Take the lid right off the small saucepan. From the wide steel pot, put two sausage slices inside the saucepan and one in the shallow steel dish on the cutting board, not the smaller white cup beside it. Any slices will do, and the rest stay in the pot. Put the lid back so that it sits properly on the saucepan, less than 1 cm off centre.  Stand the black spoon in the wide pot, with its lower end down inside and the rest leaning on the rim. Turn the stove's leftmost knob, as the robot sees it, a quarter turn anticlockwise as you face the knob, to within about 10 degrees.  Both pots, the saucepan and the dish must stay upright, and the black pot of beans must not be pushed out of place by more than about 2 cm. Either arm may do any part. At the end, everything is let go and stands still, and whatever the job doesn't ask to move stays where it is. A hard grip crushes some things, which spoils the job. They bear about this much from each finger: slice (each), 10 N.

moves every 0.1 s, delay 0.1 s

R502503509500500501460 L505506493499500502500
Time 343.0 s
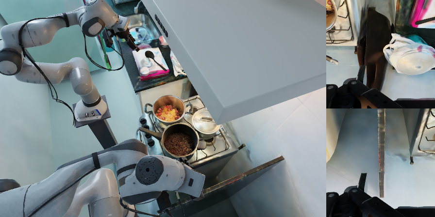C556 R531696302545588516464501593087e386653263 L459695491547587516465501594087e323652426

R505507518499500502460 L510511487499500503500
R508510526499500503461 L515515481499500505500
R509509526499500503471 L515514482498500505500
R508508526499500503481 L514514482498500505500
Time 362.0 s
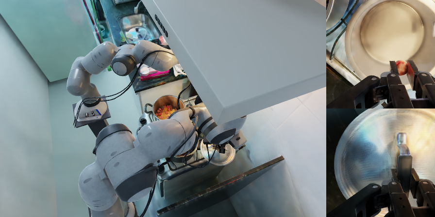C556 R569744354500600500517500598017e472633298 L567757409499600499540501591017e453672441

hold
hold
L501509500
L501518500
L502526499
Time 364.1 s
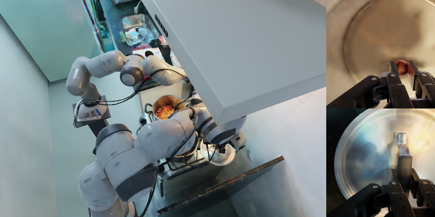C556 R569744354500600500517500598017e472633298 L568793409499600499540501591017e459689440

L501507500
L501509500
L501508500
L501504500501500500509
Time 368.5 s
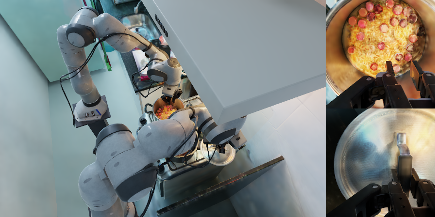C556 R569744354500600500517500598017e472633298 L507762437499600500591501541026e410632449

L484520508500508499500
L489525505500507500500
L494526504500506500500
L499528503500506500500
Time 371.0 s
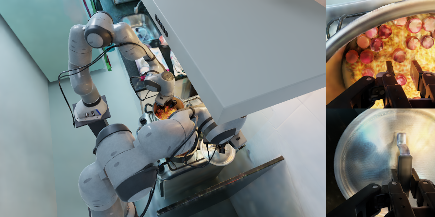C556 R569744354500600500517500598017e472633298 L502790440499600500598501520026e425641456

L503516499
L503516500
L502512500
L501509499
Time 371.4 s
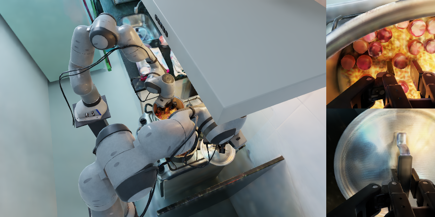C556 R569744354500600500517500598017e472633298 L502796440499600500598501520026e429643457

L501505499
L501504500
L501502500
L501502500
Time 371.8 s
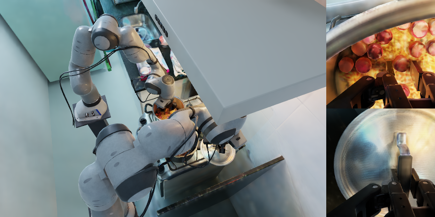C556 R569744354500600500517500598017e472633298 L502797440499600500598501520026e430644457

L501501499500501499491
L501501499500501499491
L500501499500500500495
hold
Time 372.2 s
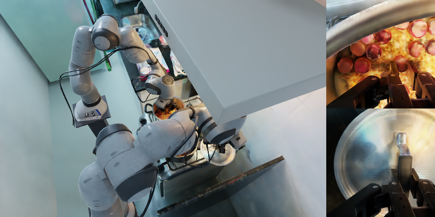C556 R569744354500600500517500598017e472633298 L502797440500600500598500519017e430644457

L500495500
L500489500
L499478500
L498471500
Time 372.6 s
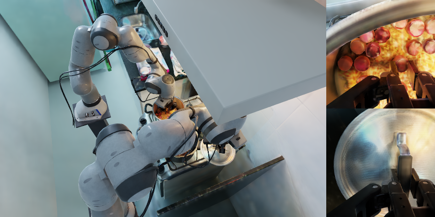C556 R569744354500600500517500598017e472633298 L503793440500600500598500520018e426642456

L498460499
L498453499
L497451499
L497454500
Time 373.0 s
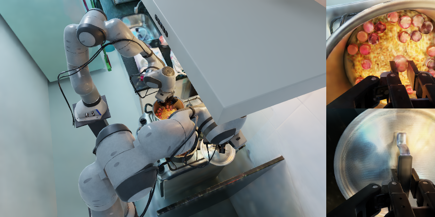C556 R569744354500600500517500598017e472633298 L503774440500600501598500520018e416635453

L498476499
L498494499
L499505499
L501502500
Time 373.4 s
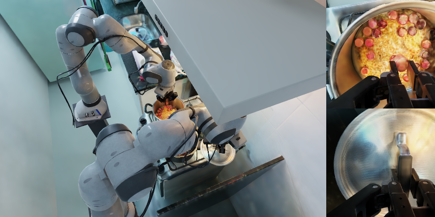C556 R569744354500600500517500598017e472633298 L502769440499600500598501520018e409631450

hold
hold
hold
hold
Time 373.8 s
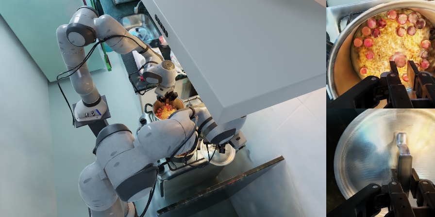C556 R569744354500600500517500598017e472633298 L503768440500600500598500519018e410632450

hold
hold
hold
hold
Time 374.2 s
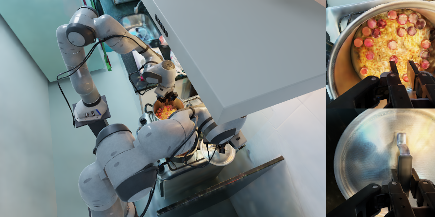C556 R569744354500600500517500598017e472633298 L503768440500600500598500519018e411632451

L500510500500500500508
L500519500500500500508
L502528499500500500505
L503528499
L503516499
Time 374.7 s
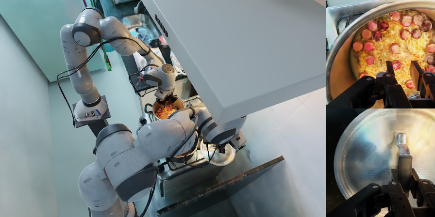C556 R569744354500600500517500598017e472633298 L502778440499600500598501519026e415634453

L502513500
L501513501
L501517499
L502513499
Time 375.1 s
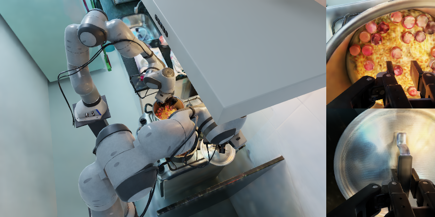C556 R569744354500600500517500598017e472633298 L502784439499600500598501519026e420637454

L503508500
L502507500
L502509499
L502509500
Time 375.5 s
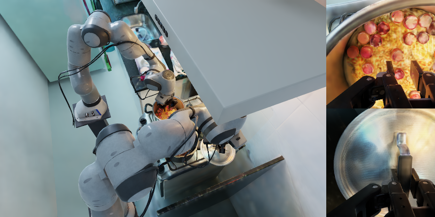C556 R569744354500600500517500598017e472633298 L502786439499600500598501519026e423639455

L502509500
L501508500
L501505500
L502502500
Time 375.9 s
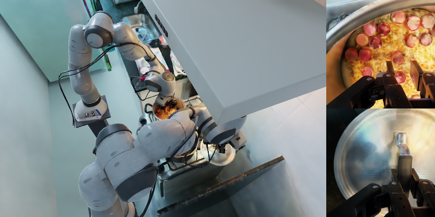C556 R569744354500600500517500598017e472633298 L502789439499600500598501519026e424640456

hold
hold
hold
hold
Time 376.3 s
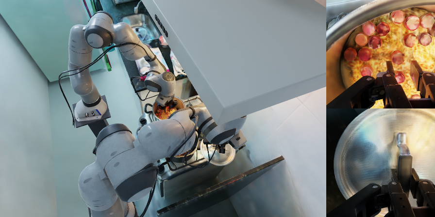C556 R569744354500600500517500598017e472633298 L503789439499600501598501519026e425640456

hold
hold
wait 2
L500506501
L499512501
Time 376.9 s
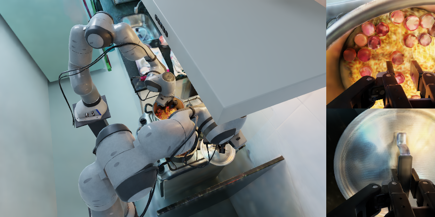C556 R569744354500600500517500598017e472633298 L503790439499600501598501519026e426641456

L500516501
L501515501
L501510501
L500508500
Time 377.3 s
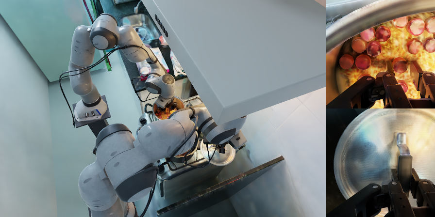C556 R569744354500600500517500598017e472633298 L503796440499600500598501519026e429644457

L500505500
L501503500
hold
hold
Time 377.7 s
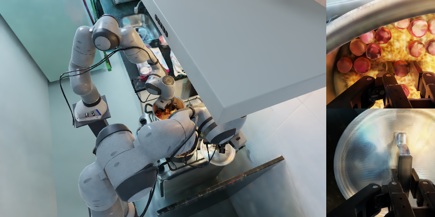C556 R569744354500600500517500598017e472633298 L503797440499600501598501519026e431645457

L499500500500500500491
L499500500500500500491
L500500500500500500495
hold
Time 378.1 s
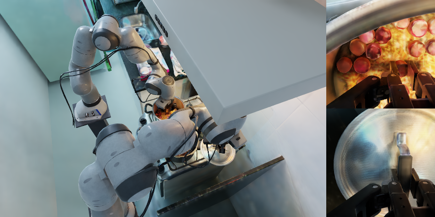C556 R569744354500600500517500598017e472633298 L503797440499600501598501519017e430644457

L500494500
L500489500
L499478500
L498471500
